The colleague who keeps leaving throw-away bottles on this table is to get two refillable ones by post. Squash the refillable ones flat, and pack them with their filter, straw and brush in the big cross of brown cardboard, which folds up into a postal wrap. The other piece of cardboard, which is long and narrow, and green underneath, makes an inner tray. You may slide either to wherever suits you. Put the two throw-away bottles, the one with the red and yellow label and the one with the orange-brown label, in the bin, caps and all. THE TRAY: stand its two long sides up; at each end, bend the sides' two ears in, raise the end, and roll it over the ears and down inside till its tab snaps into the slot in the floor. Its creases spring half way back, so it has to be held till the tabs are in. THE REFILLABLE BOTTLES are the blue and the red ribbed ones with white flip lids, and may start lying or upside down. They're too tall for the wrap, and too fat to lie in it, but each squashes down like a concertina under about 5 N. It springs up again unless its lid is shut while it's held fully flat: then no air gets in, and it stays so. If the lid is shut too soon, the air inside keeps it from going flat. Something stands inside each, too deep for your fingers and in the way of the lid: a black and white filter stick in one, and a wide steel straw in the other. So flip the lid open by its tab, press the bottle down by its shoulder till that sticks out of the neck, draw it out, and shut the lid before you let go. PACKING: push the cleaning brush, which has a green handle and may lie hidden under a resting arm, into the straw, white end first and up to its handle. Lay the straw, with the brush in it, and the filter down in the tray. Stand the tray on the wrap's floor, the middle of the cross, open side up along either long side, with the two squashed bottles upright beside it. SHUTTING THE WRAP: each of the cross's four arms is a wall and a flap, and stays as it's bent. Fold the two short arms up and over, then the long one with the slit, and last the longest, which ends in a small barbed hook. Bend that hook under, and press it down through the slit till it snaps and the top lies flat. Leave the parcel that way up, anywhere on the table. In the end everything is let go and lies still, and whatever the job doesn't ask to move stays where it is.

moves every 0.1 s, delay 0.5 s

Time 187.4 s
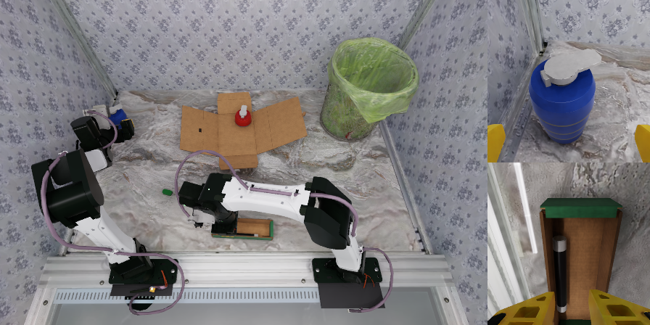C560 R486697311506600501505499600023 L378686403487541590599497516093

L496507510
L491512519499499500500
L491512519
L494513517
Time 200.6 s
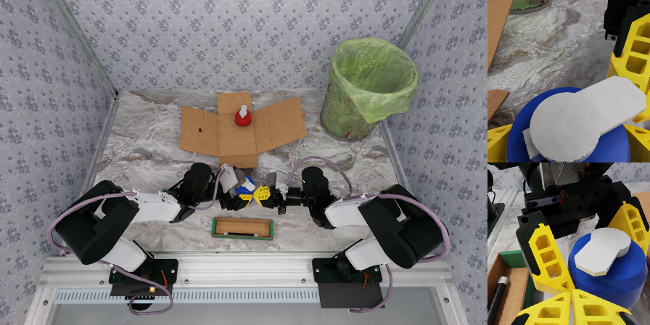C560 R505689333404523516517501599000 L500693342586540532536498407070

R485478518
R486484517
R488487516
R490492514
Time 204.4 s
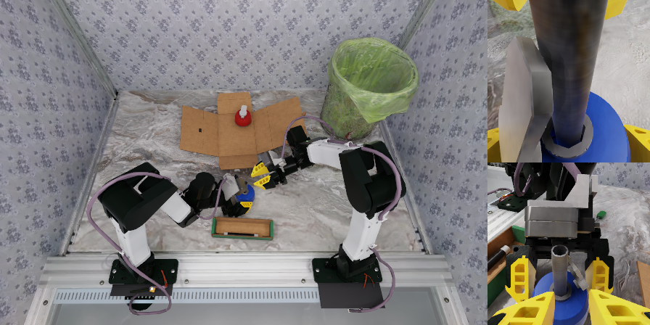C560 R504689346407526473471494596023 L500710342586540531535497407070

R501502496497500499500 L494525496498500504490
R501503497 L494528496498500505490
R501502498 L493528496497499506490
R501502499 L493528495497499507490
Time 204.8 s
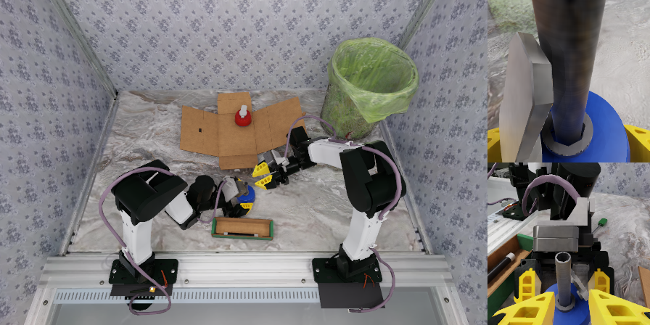C560 R505687345406521472471496596023 L501711342588536532535498406070

L492528496496499508490
L491528496496499508490
L492528496496499508490
L492528495496499508490
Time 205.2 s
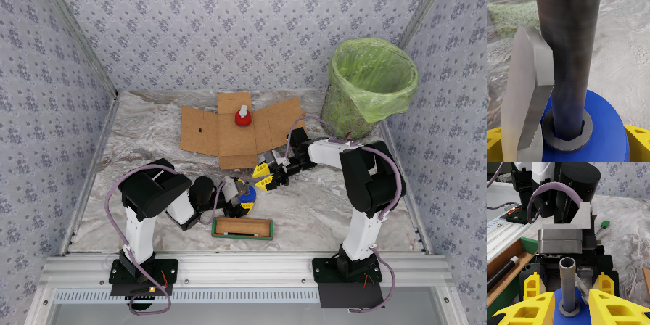C560 R505687344406520472471499596023 L502711343589532531534498406070

L492528495496499508490
L492528496496499508490
L492528496496499508490
R494504497 L492528495496499508490
R488506495 L492528495496499508490
R487505496 L492528495496499508490
R484497500505500501500 L492528496496499508490
R483491504507500502500 L492528496496499508490
R484490504508501502500 L492528495496499508490
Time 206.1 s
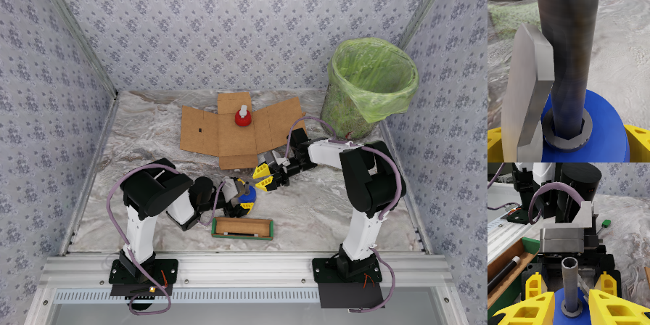C560 R505688344406520472471500596023 L502711343589532531534498406070

R487488505508501502500 L492528495496499508490
R487487506509501501500 L492528495496499508490
R487486506509501501500 L492528496496499508490
R486487504509500501500 L492528496496499508490
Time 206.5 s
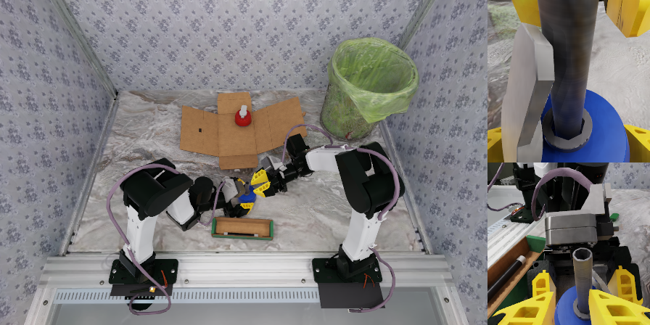C560 R503692340407520470471507595023 L502711343589532531534498406070

R486488502508500502500 L492528495497499508490
R488488504508501502500 L492528495496499508490
R491488504508501502500 L492528495496499508490
R492488504508500501490 L492528496496499508490
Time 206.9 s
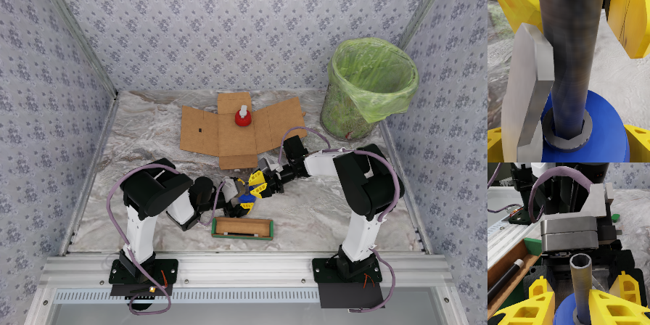C560 R500692340407520471471507596024 L502711343589532531534498406070

R493487504508500501490 L492528496496499508490
R493487503507500502494 L492528496496499508490
R493487502506500502500 L492528495496499508490
R494487501506499502500 L492528495496499508490
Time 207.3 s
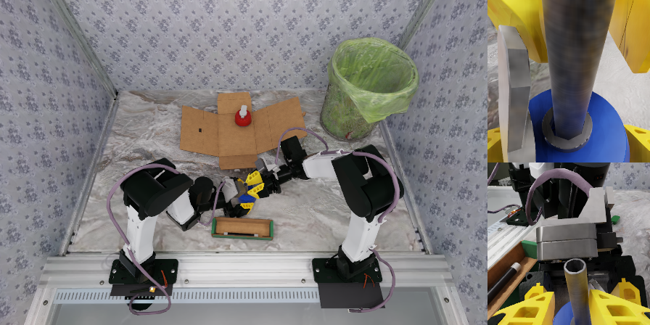C560 R499692340407520471471506596024 L502711343589532531534498406070

R495489501505499503500 L492528495496499508490
R497493501503499502491 L492528496496499508490
R498496501502499502491 L492528496496499508490
R500498500500499501493 L492528496496499508490
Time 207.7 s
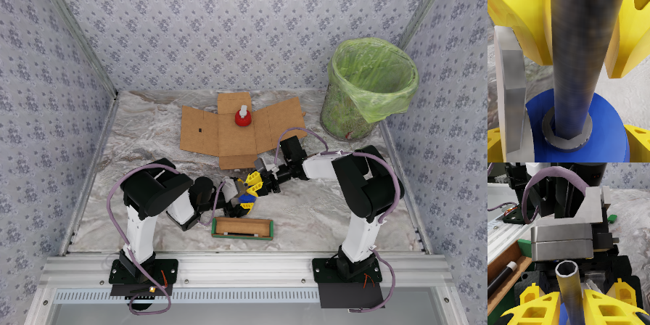C560 R498692341406522472473504596015 L502711343589532531534498406070

R500498500500499501494 L492528495496499508490
R500498500500499501494 L492528495496499508490
L492528495496499508490
L492528495496499508490
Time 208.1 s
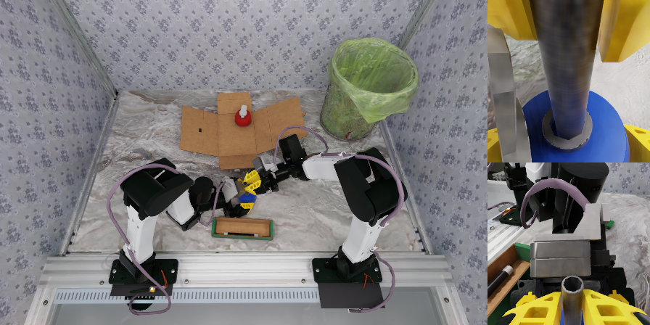C560 R497690341406522473472499596013 L502711343589532531534498406070

L492528496496499508490
L492528496496499508490
L492528496496499508490
L492528495496499508490
L492528495496499508490
L492528495496499508490
R501498500 L492529495496499508490
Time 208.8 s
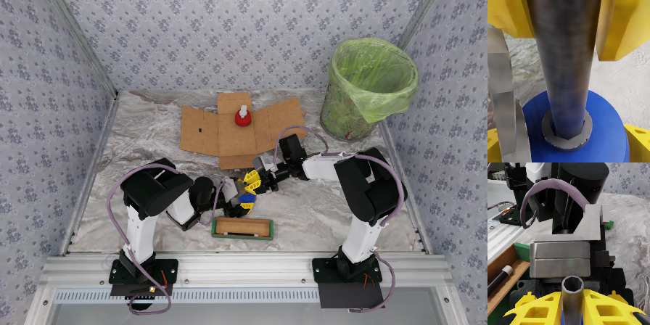C560 R497690341406522473472499596013 L502711343589532531534498406070

R503496501 L492531496496499508490
R503483500 L492532496496499508490
R503472500 L492533496496498508490
R503475500 L492533496496498509490
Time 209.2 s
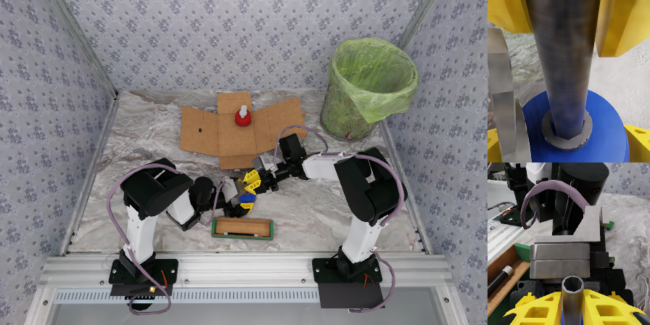C560 R497689341406522473472499596013 L502711343589532531534498406070

R503474500 L491532496496498509490
R503480500499502498490 L491532497496498510490
R503482501499502497490 L490533497496498510490
R503485502500503497490 L491533496495498510490
R505488502500503497490 L491532496496498510490
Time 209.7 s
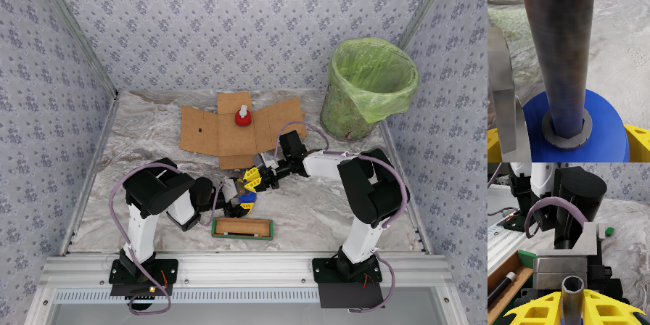C560 R497682341406520471470498595013 L502710343590530531533498406070

R506492501500503496490 L491533496496498510490
R507494502500503496490 L491532497496498510490
R507494502501503496490 L490532496495498510490
R508495502501503496490 L490533497495498510490
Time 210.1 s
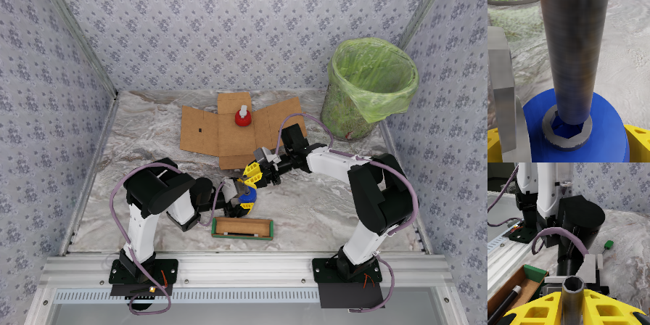C560 R497675340406519470469498595013 L502710343590530531533498406070

R509495502501503496490 L491532497496498510490
R508495503502503497490 L491532496496498510490
R507498503502503497490 L491532496496498510490
R506500503502503497490 L491532497496498510490
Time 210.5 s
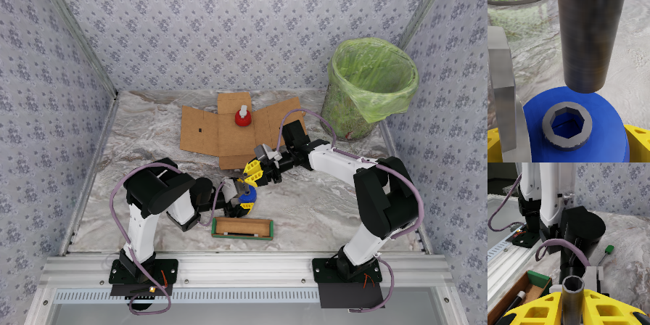C560 R497672339407519470469499595013 L502710343590530531533498406070

R505501504502503497490 L491532497496498510490
R504501505502503497490 L491532497496498510490
R504501505502503497490 L491532497496498510490
R504501506503503497490 L491532497496498510490
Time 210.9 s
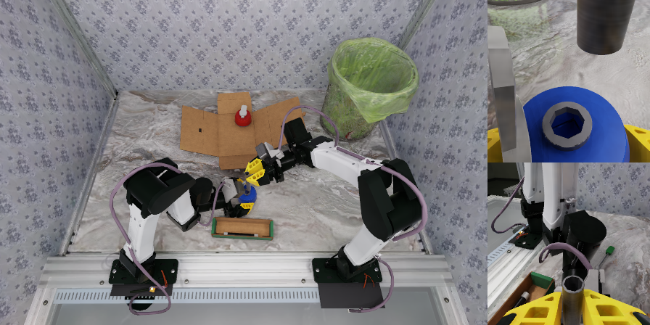C560 R498670339407519470469500595013 L502710343590530531533498406070

R503502505502502498490 L491532497496498510490
R502503504502502497490 L491532497496498510490
R501505503501502497490 L491532497496498510490
R500505502 L491532497496498510490
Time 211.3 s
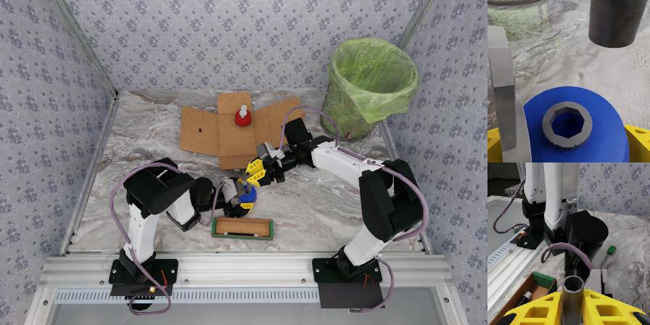C560 R499670339407520470469501595013 L502710343590530531533498406070

R500503501 L491532497496498510490
R500503500 L491532497496498510490
R500502500 L491532497496498510490
R500502499 L491532497496498510490
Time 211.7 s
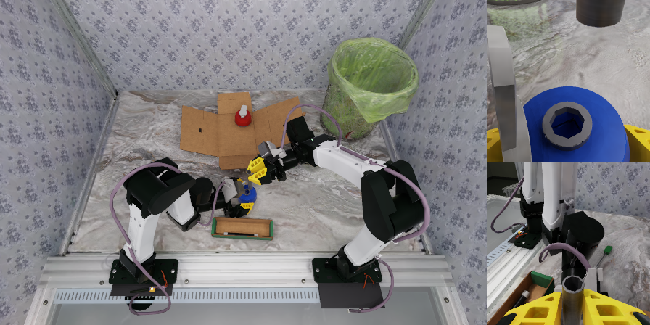C560 R500669340407521471470499596013 L502710343590530531533498406070

L491532497496498510490
L491532497496498510490
L491532497496498510490
L491532497496498510490
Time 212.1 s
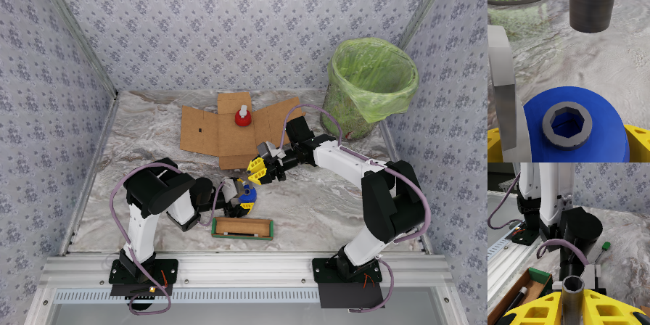C560 R500670340407523472471499596013 L502710343590530531533498406070

L490532497496498510490
L491532497496498510490
L491532496496498510490
L491532496496498510490
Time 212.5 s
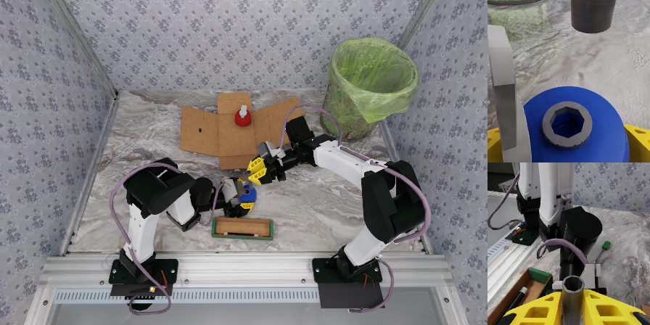C560 R500670340407523472472500596013 L502710343590530531533498406070

L491532497496498510490
L491532497496498510490
R493490502 L491532497496498510490
R487481504 L490532497496498510490
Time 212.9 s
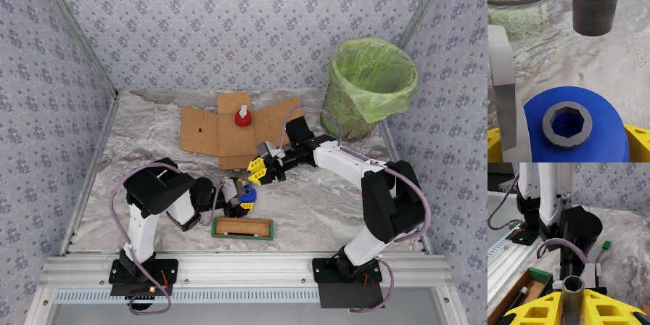C560 R500670340407523472472500596013 L502710343590530531533498406070

R481478510 L491532497496498510490
R475476515 L491532497496498510490
R472481523503500501490 L491532496496498510490
R471490528 L491532497496498510490
R478500524 L491532497496498510490
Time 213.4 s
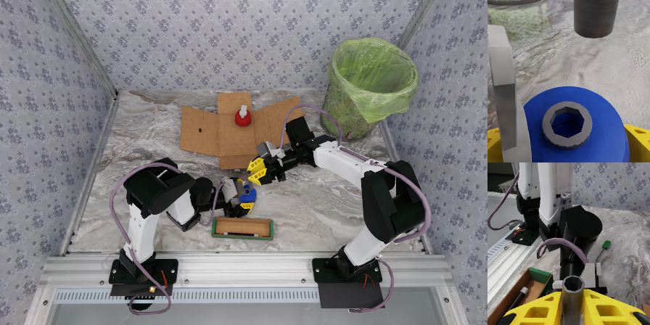C560 R499670340407523472472502596013 L502710343590530531533498406070

R485507517 L490532497496498510490
R492516510 L490532497496498510490
R493521509 L491532497496498510490
R494530508 L491532496496498510490
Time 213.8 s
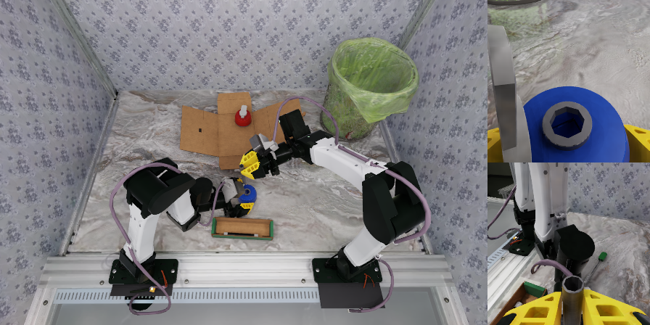C560 R493662343406521472471498596013 L502710343590530531533498406070

R495538506 L491532496496498510490
R495533504 L491532497496498510490
R495524504 L491532497496498510490
R501515499 L491532497496498510490
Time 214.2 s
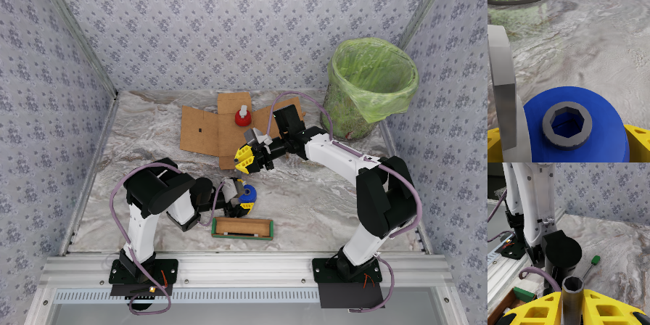C560 R490662346406521473472498596013 L502710343590530531533498406070

R507514493 L490532497496498510490
R512514488 L491532497496498510490
R515508485 L491532497496498510490
R515505484 L491532496496498510490
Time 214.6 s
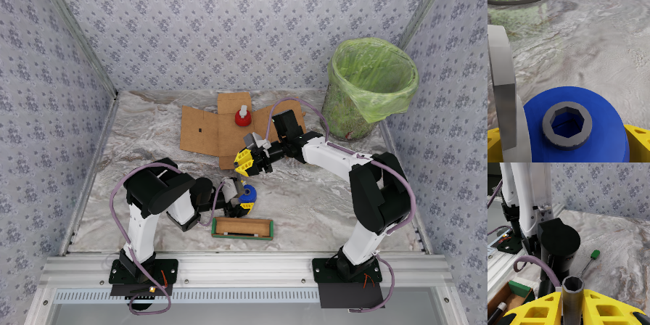C560 R490669347406521473472499596013 L502710343590530531533498406070

R514507484 L491532497496498510490
R510507488 L491532497496498510490
R508510491 L490532497496498510490
R506510493 L491532497496498510490
